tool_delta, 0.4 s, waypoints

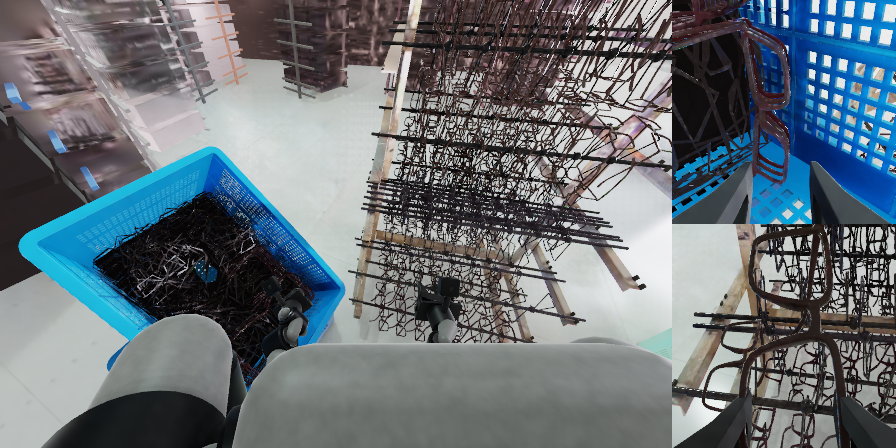R 258 589 330, 4 28 96, 100 3 -6, 39. L -125 710 370, -1 58 81, 77 -52 38, 27. Base. Camera 1238, 0 72 70, 100 0 0

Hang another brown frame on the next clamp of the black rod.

R483508536495484498495 L501503507499500500501 B500500500
